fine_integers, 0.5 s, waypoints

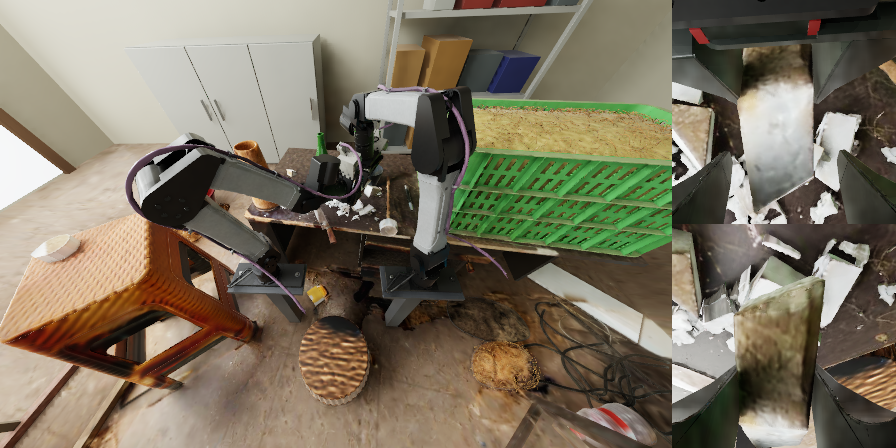R 311 -53 125, 16 -12 -98, -57 -82 1, 35. L 272 -27 115, 75 -57 -33, -61 -79 -1, 56. Camera -248 -1 547, 65 5 -76, 4 -100 -3
31059,-5322,12497,29203,-9065,2869,3537,27220,-2721,11528,21745,-7499,15521,5640

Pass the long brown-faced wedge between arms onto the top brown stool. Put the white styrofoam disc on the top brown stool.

31041,-5334,12472,29202,-9062,2861,3084,27760,-3130,12320,21585,-7398,15671,5641
